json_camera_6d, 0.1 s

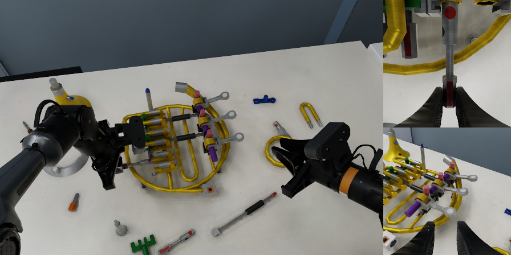R 179 41 618, -61 -33 72, 73 -57 37, 21. L -173 91 736, 13 52 84, 21 82 -54, 13. Camera 736, 0 -55 -83
{"right": {"position": [0.179, 0.041, 0.618], "rotation": [-0.287, -0.753, -0.592, 0.735, -0.570, 0.368], "gripper": 0.021}, "left": {"position": [-0.173, 0.091, 0.736], "rotation": [0.969, -0.248, 0.009, 0.214, 0.817, -0.536], "gripper": 0.013}}

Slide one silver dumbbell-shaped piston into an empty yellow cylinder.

{"right": {"position": [0.179, 0.041, 0.618], "rotation": [-0.289, -0.752, -0.592, 0.735, -0.570, 0.367], "gripper": 0.021}, "left": {"position": [-0.171, 0.091, 0.736], "rotation": [0.970, -0.242, 0.010, 0.210, 0.819, -0.534], "gripper": 0.000}}
